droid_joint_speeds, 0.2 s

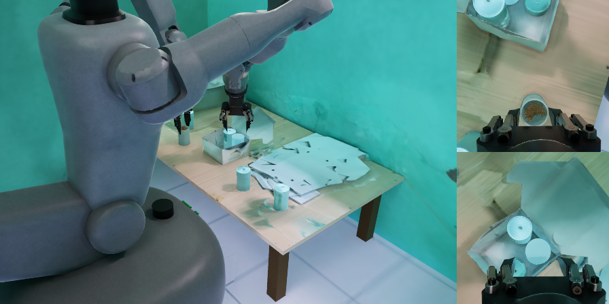R joints -129 -82 85 99 141 -31 29, 441 113 101, 22 26 -94, 77 -64 0, 61. L joints 103 62 -25 -116 -84 11 16, 347 297 58, 3 -8 -100, -94 -35 0, 41. Camera -324 -901 755, 51 70 -50, 81 -59 -1

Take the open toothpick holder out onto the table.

[-0.08, -0.03, -0.03, -0.05, -0.08, 0.03, 0.02, 0.46, -0.03, 0.01, 0.01, -0.01, 0.03, 0.00, 0.02, 0.37]
